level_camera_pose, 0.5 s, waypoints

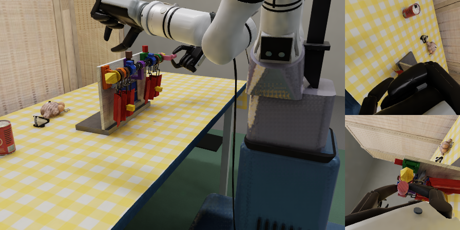R 0 197 1161, -89 -19 -41, -24 97 9, 14, tips -7 81 131, -5 120 138, -14 89 85, -32 88 81, -51 93 79. L -140 90 684, -46 81 37, -49 -58 65, 27, tips 13 71 133, 16 121 140, 20 86 84, 37 87 77, 55 94 72. Camera 391, 0 35 93, 100 0 0
R500549540411481459476597509014t500500500i500500500m500500500r500500500l500500500 L465523421454581537451442565027t500500500i500500500m500500500r500500500l500500500

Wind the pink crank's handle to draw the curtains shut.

R498556541411481459476597509000 L465523421454581537451442565031
